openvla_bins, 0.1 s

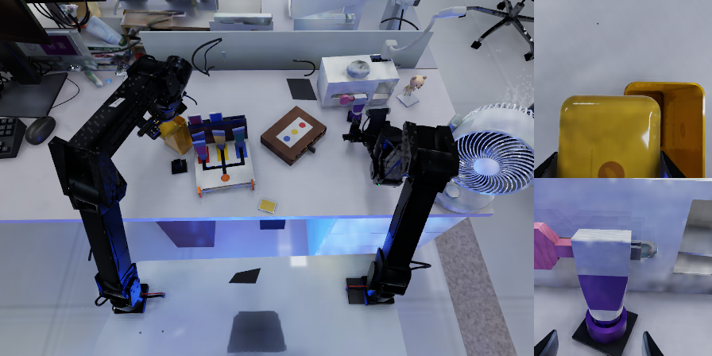R 304 -187 995, -13 -74 66, 99 -10 8, 51. L -290 -148 856, -39 21 90, 55 -73 41, 58. Camera 832, 1 -48 -88

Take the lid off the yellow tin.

128 128 128 128 128 128 151 122 139 126 128 128 128 143
